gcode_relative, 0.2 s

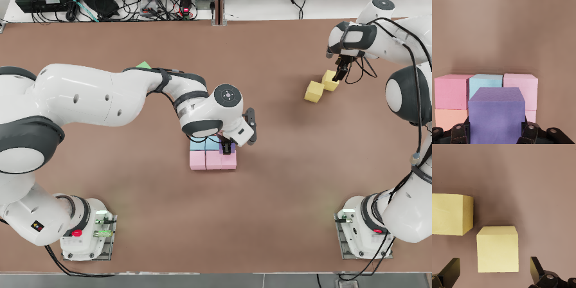R 596 -503 94, 0 0 -100, 95 -31 0, 86. L 255 -9 130, 2 -1 -100, -100 -2 -2, 54. Camera -93 18 1039, 35 1 -94, -1 -100 -1

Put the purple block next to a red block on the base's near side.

T1 G91 G1 X-0.3 Y0.4 Z-0.3
T2 G91 G1 X0.1 Y-0.6 Z-0.2 A-0.1 B-0.1 C0.1 S13.6
